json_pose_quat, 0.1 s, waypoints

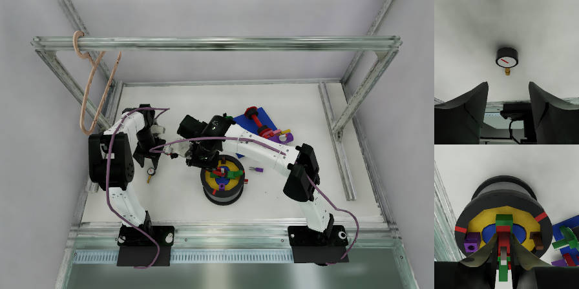R 208 74 171, 3 30 -95, 100 -9 0, 15. L 282 319 62, -11 5 -99, -21 -98 -3, 51. Camera -167 16 969, 51 3 -86, -1 -100 -4
{"right": {"position": [0.208, 0.074, 0.171], "rotation": [0.103, -0.730, -0.666, -0.114], "gripper": 0.015}, "left": {"position": [0.282, 0.319, 0.062], "rotation": [0.021, -0.992, 0.106, 0.058], "gripper": 0.051}}

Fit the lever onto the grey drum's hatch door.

{"right": {"position": [0.211, 0.079, 0.172], "rotation": [0.105, -0.728, -0.667, -0.118], "gripper": 0.000}, "left": {"position": [0.282, 0.319, 0.061], "rotation": [0.021, -0.993, 0.105, 0.056], "gripper": 0.052}}
